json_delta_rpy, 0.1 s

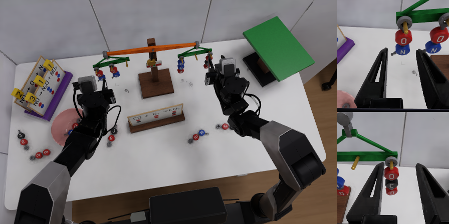R 484 -204 218, 99 0 -17, 0 -100 2, 37. L 457 191 218, 93 3 -37, 4 -100 2, 38. Camera 84 16 944, 32 -5 -95, -15 -99 0

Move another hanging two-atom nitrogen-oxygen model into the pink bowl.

{"right": {"position": {"x": -2.9, "y": -0.2, "z": 0.9}, "grip": 0.39}, "left": {"grip": 0.38}}
